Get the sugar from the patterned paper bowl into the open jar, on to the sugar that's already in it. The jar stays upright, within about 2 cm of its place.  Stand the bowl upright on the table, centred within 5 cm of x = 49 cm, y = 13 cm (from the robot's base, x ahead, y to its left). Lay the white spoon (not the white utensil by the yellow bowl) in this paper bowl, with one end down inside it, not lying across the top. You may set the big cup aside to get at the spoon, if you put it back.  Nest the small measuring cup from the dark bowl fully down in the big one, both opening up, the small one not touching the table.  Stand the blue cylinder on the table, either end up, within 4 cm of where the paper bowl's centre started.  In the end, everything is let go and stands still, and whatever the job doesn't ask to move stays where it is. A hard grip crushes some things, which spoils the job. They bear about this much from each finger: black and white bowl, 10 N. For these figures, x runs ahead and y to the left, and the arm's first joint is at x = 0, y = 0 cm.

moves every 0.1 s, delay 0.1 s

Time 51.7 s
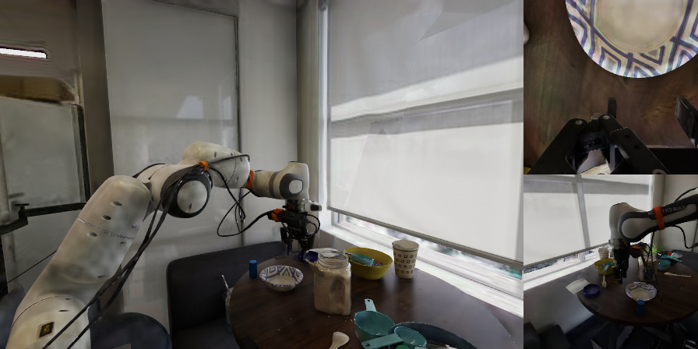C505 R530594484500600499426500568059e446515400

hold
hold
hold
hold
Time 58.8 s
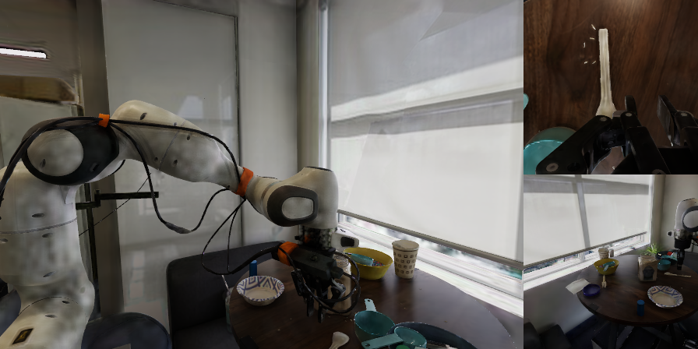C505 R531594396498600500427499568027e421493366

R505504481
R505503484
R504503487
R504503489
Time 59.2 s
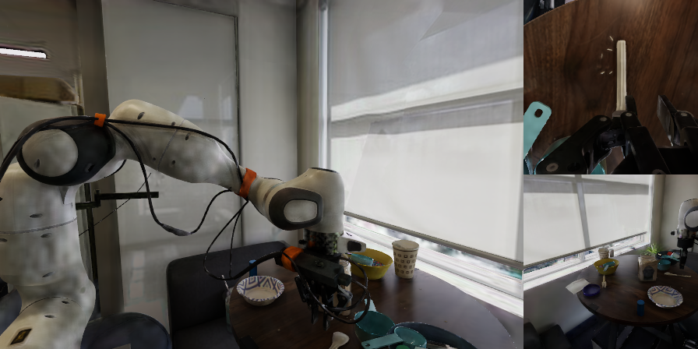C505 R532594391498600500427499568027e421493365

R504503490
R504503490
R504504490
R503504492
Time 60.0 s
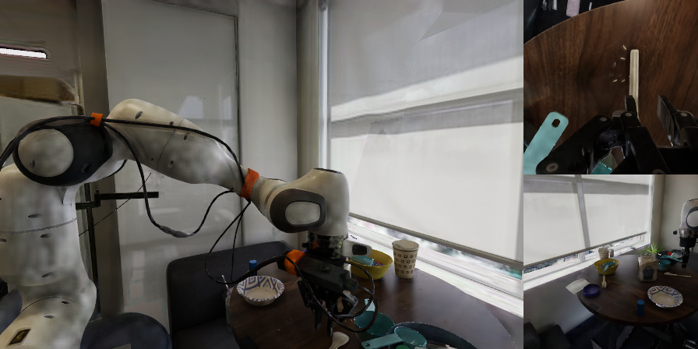C505 R533594386498600500426499568027e421493365

R502503499
R501503499
R500502498
R500501498
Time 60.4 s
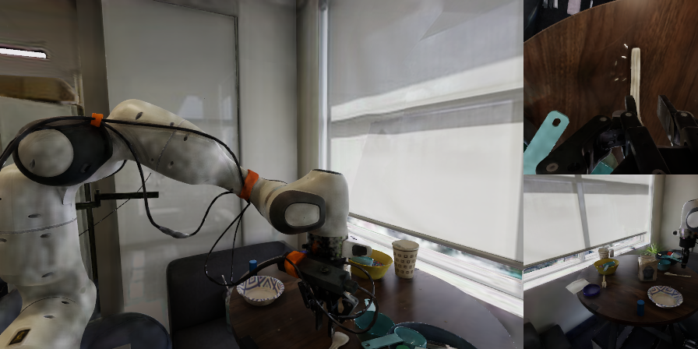C505 R533595387499600500426499568027e421493365

hold
hold
hold
hold
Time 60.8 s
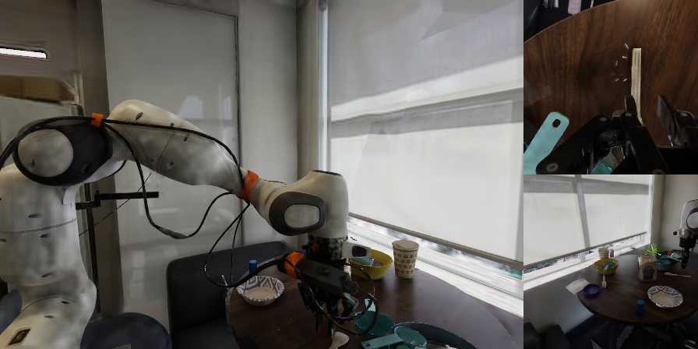C505 R534595386500600500426500568027e421493365

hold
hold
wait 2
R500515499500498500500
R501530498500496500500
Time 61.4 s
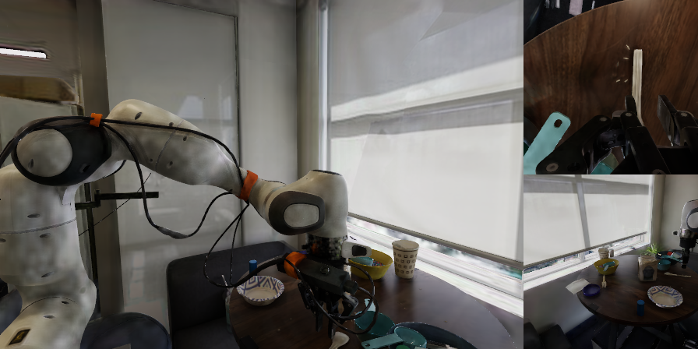C505 R533595386500600500426500567027e421493365

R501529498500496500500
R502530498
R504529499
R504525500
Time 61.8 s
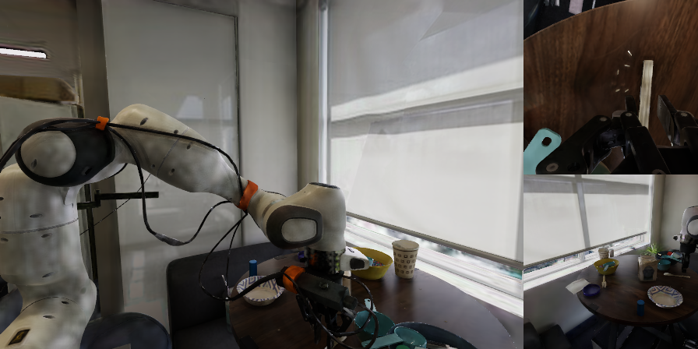C505 R533602385500600499424501565027e422494365

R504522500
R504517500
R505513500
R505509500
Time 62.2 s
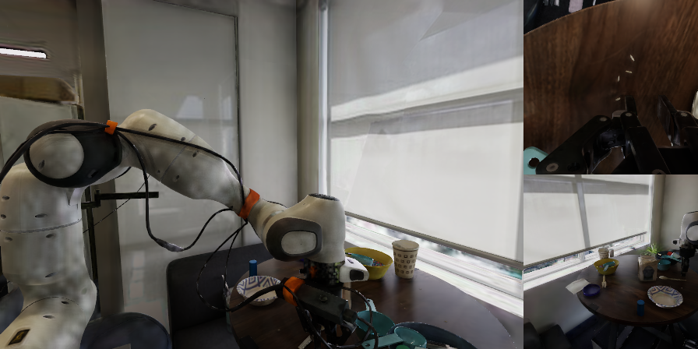C505 R532608385500600499424501565027e424494366

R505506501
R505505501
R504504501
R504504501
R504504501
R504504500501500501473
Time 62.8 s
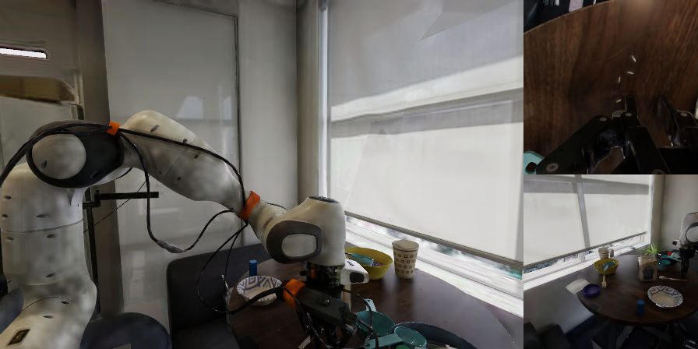C505 R533609385500600499424501565027e425494366

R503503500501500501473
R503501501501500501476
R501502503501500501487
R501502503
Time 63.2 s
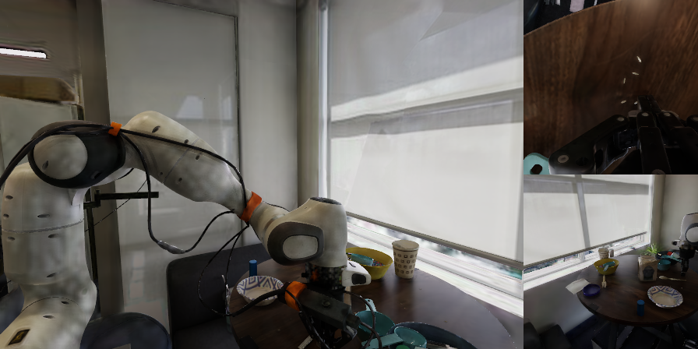C505 R533610385500600499424501565001e426495366

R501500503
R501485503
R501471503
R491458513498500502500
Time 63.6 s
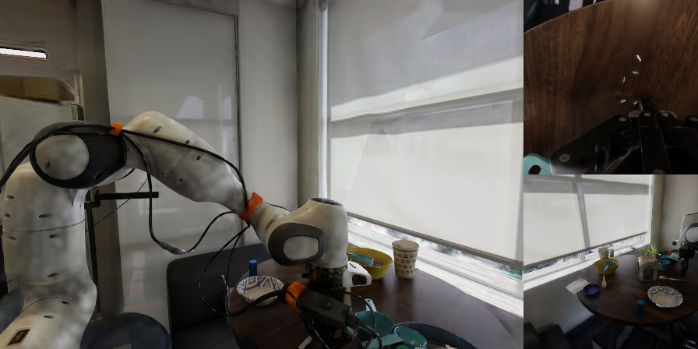C505 R534609385500600500424501565000e426495366

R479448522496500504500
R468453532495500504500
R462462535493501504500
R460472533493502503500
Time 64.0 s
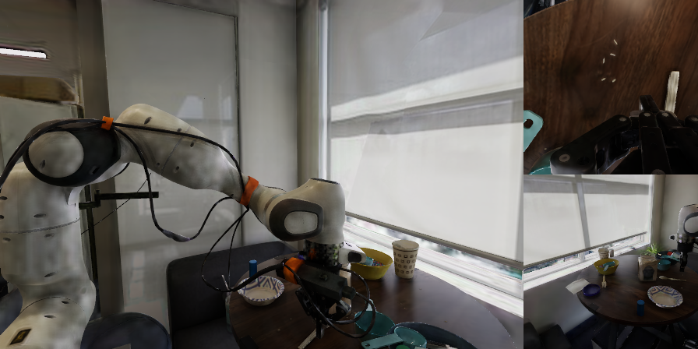C505 R530598392497600499423498563000e422494366

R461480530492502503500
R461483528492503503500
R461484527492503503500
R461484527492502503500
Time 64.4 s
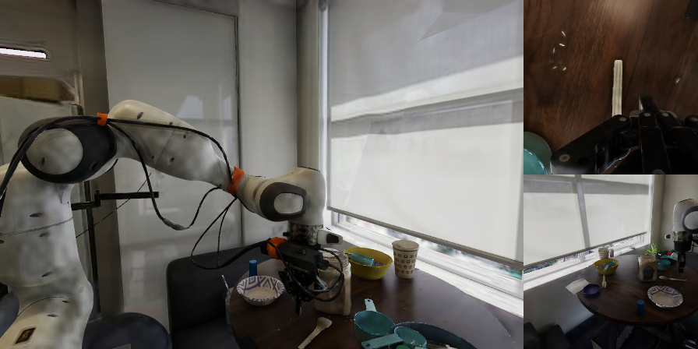C505 R520594404492600494422497563000e418493367

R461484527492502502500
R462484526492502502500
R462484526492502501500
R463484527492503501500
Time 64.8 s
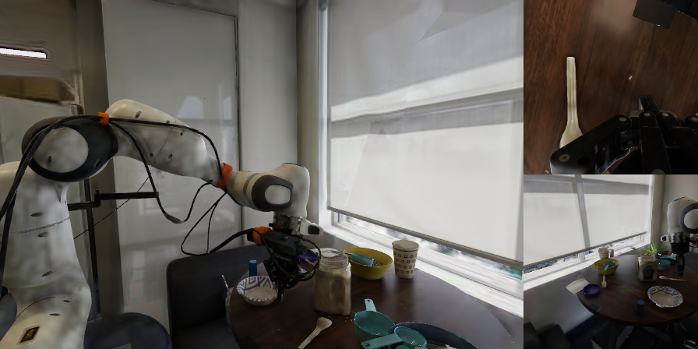C505 R509592414488599490422497563000e415492368

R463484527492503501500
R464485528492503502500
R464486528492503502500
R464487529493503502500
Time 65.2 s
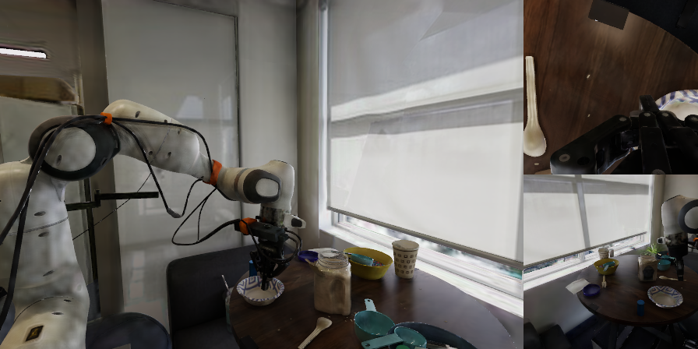C505 R499590425485598485422498563000e414492370

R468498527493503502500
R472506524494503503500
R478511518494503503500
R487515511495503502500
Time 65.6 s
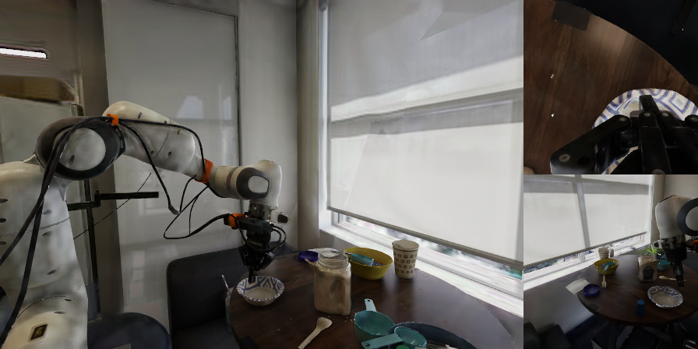C505 R490590433483597480422499562000e413492372

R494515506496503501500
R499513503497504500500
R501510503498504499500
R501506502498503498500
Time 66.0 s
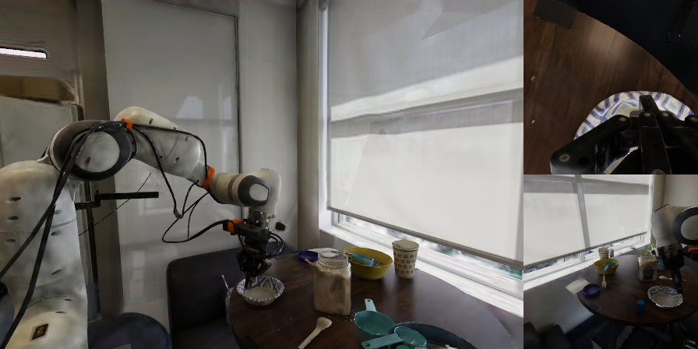C505 R487596435480595478422498563000e416493374

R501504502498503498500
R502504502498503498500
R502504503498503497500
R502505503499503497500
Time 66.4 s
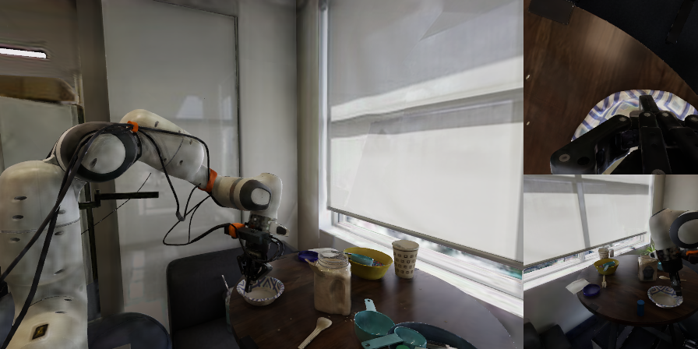C505 R488599436479595478422498563000e418494375

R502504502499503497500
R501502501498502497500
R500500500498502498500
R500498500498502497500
